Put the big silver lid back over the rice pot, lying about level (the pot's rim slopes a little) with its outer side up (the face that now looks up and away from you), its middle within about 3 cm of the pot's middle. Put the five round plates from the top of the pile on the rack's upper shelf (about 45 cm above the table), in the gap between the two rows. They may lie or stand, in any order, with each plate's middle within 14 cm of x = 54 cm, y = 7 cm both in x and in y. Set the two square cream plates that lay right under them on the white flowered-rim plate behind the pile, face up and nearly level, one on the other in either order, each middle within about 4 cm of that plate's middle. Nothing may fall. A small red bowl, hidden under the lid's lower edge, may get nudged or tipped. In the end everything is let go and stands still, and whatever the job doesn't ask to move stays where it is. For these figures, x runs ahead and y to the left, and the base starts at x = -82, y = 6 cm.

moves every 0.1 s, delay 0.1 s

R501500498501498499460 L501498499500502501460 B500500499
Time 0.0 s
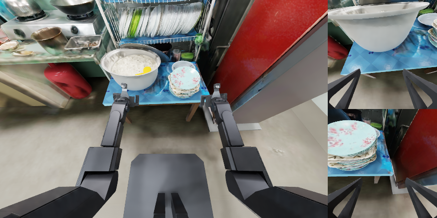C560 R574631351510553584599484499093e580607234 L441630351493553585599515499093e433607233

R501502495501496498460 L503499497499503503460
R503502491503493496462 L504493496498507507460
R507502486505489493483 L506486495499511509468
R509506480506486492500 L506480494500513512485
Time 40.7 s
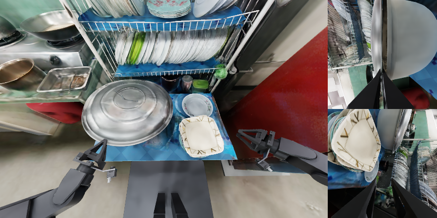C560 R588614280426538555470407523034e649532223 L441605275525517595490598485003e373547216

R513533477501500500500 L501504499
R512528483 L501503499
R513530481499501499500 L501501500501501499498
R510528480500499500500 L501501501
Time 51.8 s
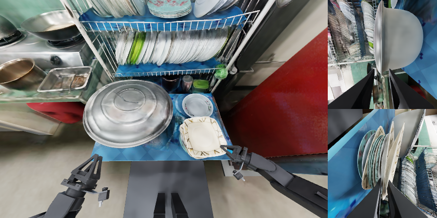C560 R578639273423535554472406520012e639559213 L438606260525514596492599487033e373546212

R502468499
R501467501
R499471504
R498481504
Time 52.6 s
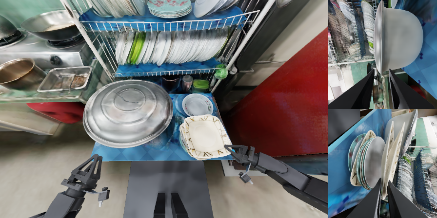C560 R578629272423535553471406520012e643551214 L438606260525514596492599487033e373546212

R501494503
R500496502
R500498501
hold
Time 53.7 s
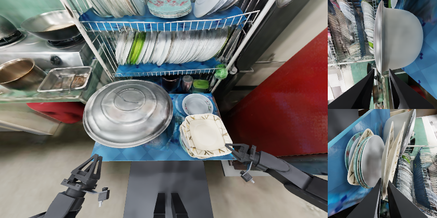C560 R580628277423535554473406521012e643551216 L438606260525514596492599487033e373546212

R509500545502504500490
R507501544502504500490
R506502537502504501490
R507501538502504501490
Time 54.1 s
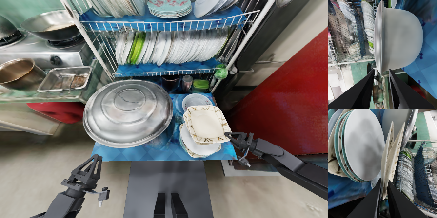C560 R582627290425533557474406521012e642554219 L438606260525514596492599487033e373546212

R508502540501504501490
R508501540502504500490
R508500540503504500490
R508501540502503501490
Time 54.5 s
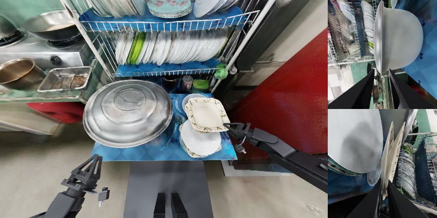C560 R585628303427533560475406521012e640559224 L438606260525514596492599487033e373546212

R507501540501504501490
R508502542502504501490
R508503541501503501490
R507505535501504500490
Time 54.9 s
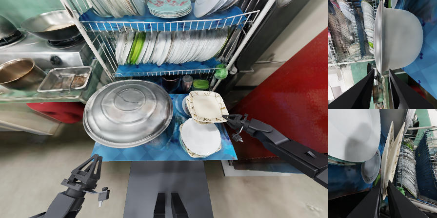C560 R588628318428531563477405521012e637564230 L438606260525514596492599487033e373546212

R506506531501503500490
R505511526
R503512527
R501509518
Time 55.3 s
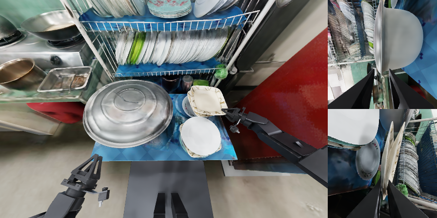C560 R590630326429530564478405521012e634568235 L438606260525514596492599487033e373546212

R500509514
R500510512
R499508514
R498506513
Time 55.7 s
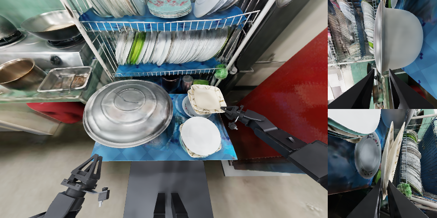C560 R591632330430531564478405521012e632571238 L438606260525514596492599487033e373546212

R499506511
R498506509
R497505509
R496505510
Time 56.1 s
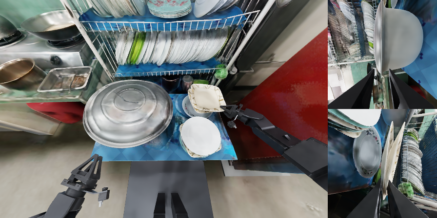C560 R592634332430531564478405521012e630572241 L438606260525514596492599487033e373546212

R496505510
R496503508
R496502505
R496502504
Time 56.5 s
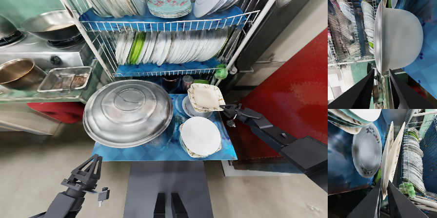C560 R592635334430531565478405521012e629573242 L438606260525514596492599487033e373546212

R496501504
R496501504
R497501502
hold
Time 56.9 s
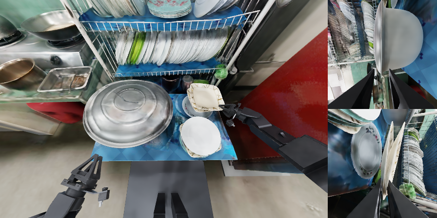C560 R591635335430530564478405521012e629573243 L438606260525514596492599487033e373546212

hold
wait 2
R500503500
R499506499
R498513498501501501490
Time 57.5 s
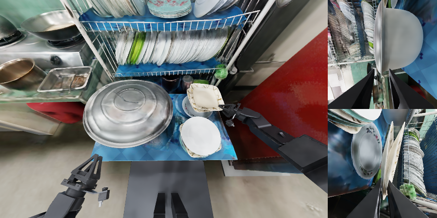C560 R592636335430531564477405521012e628575244 L438606260525514596492599487033e373546212

R497519497
R498526496
R500524497
R502516499
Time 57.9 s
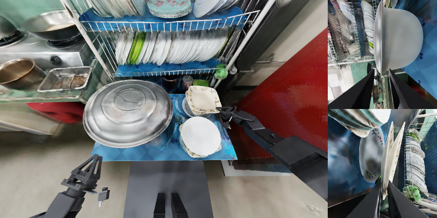C560 R590644333429529565479404520012e623579245 L438606260525514596492599487033e373546212

R503512500
R502510500
R501512501
R500509500
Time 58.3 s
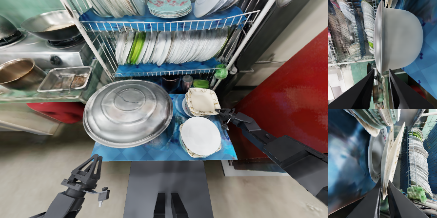C560 R590647333430529565478404519012e621581247 L438606260525514596492599487033e373546212

R501508500
R502506500
R501508500
R499506500
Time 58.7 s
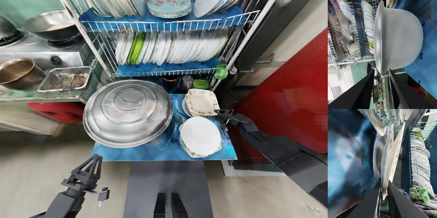C560 R590650334430529565478404520012e618582249 L438606260525514596492599487033e373546212

R499506500
R501504500
R501503500
R500502500
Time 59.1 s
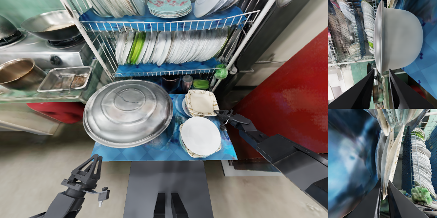C560 R590651334430529565478404519012e617583250 L438606260525514596492599487033e373546212

R500502499
R500502499
R500502499
R500502499
hold
R500502499500500501514
R500503499
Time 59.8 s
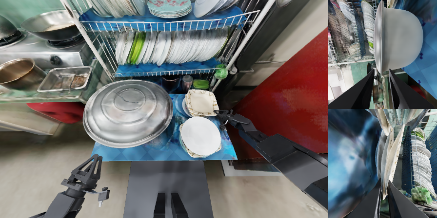C560 R590651333429529565478404519013e617583251 L438606260525514596492599487033e373546212

R500504499500500500507
R503507497
R506509494499501499504
R505508495498501500507
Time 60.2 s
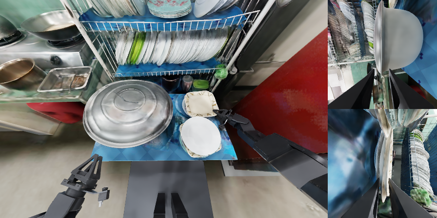C560 R589652334429527565479404517022e615584252 L438606260525514596492599487033e373546212

R504506495498500500514
R505504497499501500510
R507501496499501500514
R508500493499501500509
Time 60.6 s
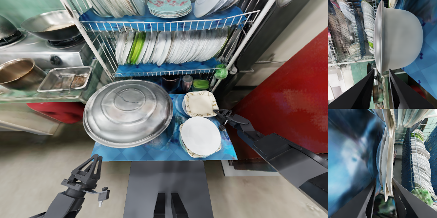C560 R590653334429528564479404518039e615584252 L438606260525514596492599487033e373546212

R514501487499501500505
R519501483
R526504477
R527504476
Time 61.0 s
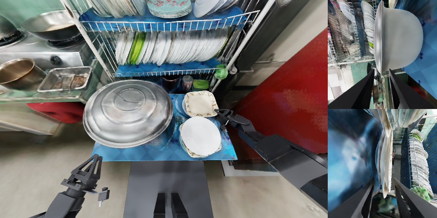C560 R593652330429527565480404518043e617584250 L438606260525514596492599487033e373546212

R523501480
R519499484
R514494488
R511490490
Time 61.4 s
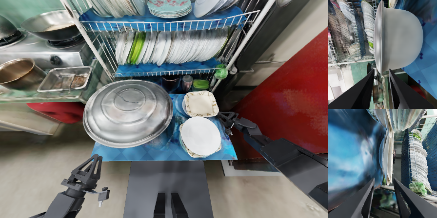C560 R597650327429528565479404518043e621581245 L438606260525514596492599487033e373546212

R509482491
R508477491
R507473491
R506473492
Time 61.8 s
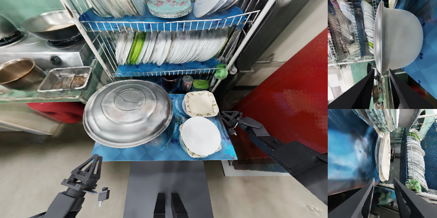C560 R599643326430528565479404519043e626577241 L438606260525514596492599487033e373546212

R504478492
R504484493
R504493493
R505498493
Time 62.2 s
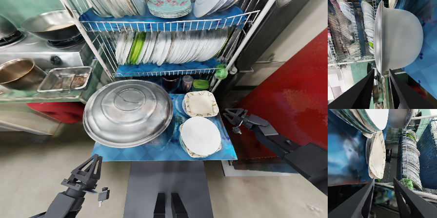C560 R599636326429527565480404517043e630573238 L438606260525514596492599487033e373546212

R506502493
R507502493
R507502494
R507502493
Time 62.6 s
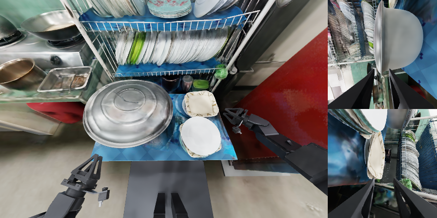C560 R599636325429527565480404518043e631573237 L438606260525514596492599487033e373546212

R506502495
R504501498
hold
hold
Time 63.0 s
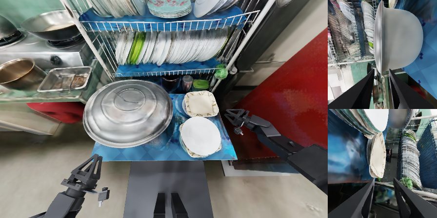C560 R600636324429528565479404519043e631572237 L438606260525514596492599487033e373546212

hold
hold
hold
hold
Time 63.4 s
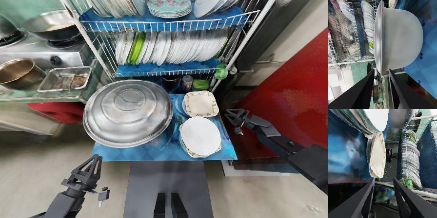C560 R600636324429528565479404519043e631572237 L438606260525514596492599487033e373546212

hold
hold
hold
hold
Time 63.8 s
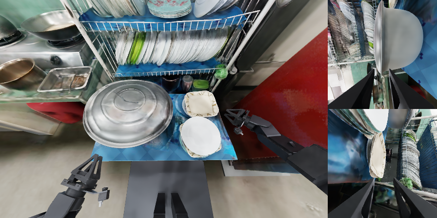C560 R600636324429528565479404519043e631572237 L438606260525514596492599487033e373546212

hold
hold
hold
hold
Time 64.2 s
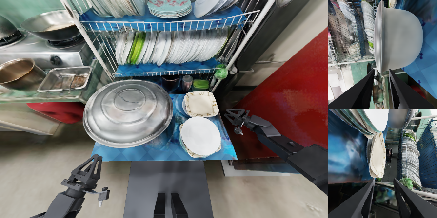C560 R600636324429528565479404519043e631572237 L438606260525514596492599487033e373546212

done
